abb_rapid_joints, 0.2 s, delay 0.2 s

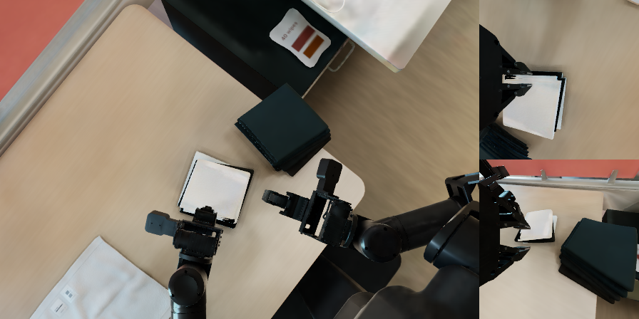R joints 30 -38 45 -133 -95 -38 -50, 241 -128 131, 55 17 -82, -78 -25 -57, 39. L joints -17 23 -55 -91 116 15 72, 344 21 53, 8 -18 -98, 41 -89 19, 19. Camera 341 -105 1137, 3 -5 -100, -78 -62 1
T_ROB_R: MoveAbsJ [30.3,-38.3,45.4,-132.7,-94.6,-38.2,-49.6], vmax, fine, tool0;
T_ROB_R: g_MoveTo 39.3;
T_ROB_L: MoveAbsJ [-17.3,23.4,-55.1,-90.5,116.3,15.3,72.1], vmax, fine, tool0;
T_ROB_L: g_MoveTo 19.3;

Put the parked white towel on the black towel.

T_ROB_R: g_MoveTo 39.8;
T_ROB_L: MoveAbsJ [-11.2,34.1,-49.6,-104.2,119.6,16.5,62.3], vmax, fine, tool0;
T_ROB_L: g_MoveTo 35.6;
